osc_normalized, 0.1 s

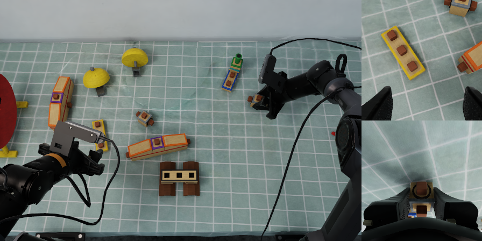R 419 -228 24, 16 47 -87, -94 33 1, 31. L 224 219 149, 54 -19 -82, -34 -94 0, 55. Camera -7 -3 852, 40 0 -92, 1 -100 0

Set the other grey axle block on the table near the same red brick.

[-0.007, 0.053, 0.045, -0.033, 0.029, -0.048, 1.00, 0.000, 0.000, 0.000, 0.000, 0.000, 0.000, -0.12]
